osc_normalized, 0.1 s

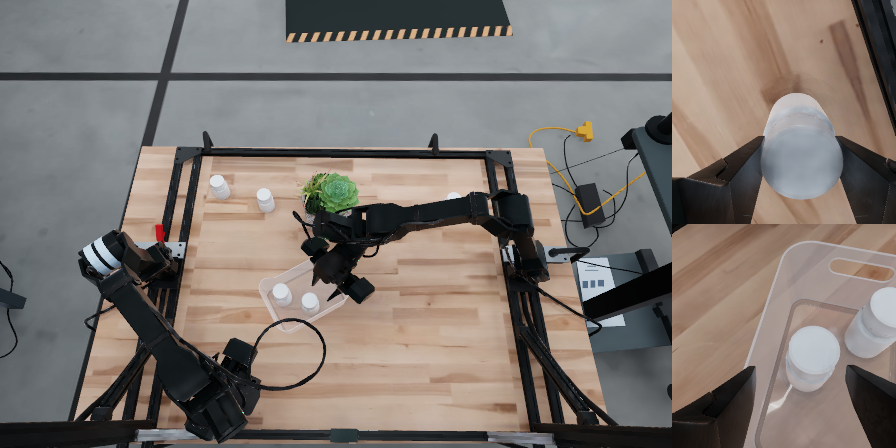R -75 49 114, -49 47 -74, 71 71 -2, 47. L -291 240 92, -3 -8 -100, -92 40 0, 36. Camera -339 25 1046, 42 -1 -91, 1 -100 1

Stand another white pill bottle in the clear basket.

[0.018, -0.037, 0.005, -0.007, -0.008, -0.028, -0.15, 0.010, -0.002, 0.019, 0.001, 0.000, 0.004, 0.36]
